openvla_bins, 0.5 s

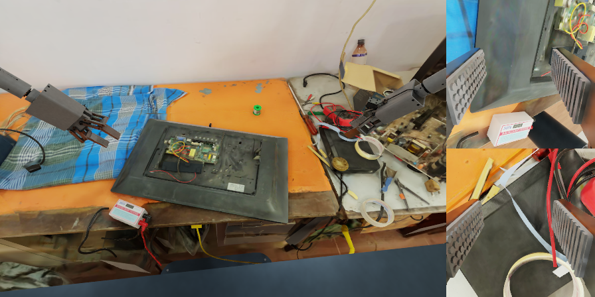R 429 -66 707, -36 40 85, 58 -62 53, 53. L -348 -29 654, 59 49 64, 81 -40 -44, 51. Base. Head -6 53. Camera 634, 1 -60 -80

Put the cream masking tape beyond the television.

206 168 82 140 106 99 172 128 128 128 128 128 128 169 128 128 128 128 128
